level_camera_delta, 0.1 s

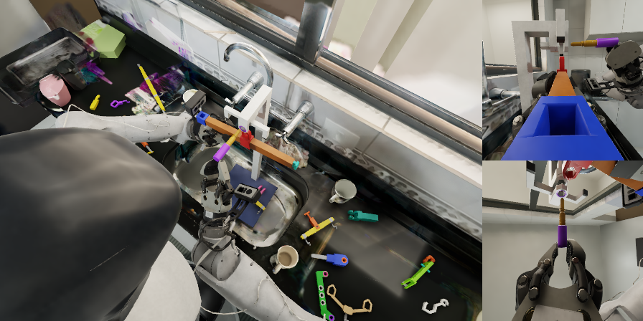R -53 566 280, 7 -61 79, -75 49 45, 16. L -28 641 409, 69 -56 -46, -55 0 -83, 19. Camera 931, 0 89 45, 100 0 0

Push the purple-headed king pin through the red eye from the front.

R502502500502499499484 L500496501500500500488
